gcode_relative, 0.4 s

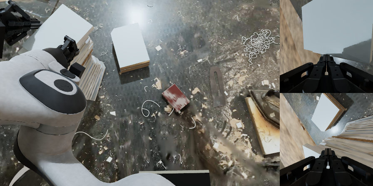R 675 230 289, 61 -14 -78, -64 50 -59, 1. L 763 355 291, 48 -49 -73, -58 45 -68, 1. Camera 433 36 831, 22 0 -97, 1 -100 0

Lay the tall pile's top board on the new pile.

T1 G91 G1 X2.0 Y2.3 Z30.0 A0.0 B0.0 C0.0 S0.0
T2 G91 G1 X-1.1 Y-1.7 Z30.6 A-0.1 B-0.2 C-0.3 S0.0
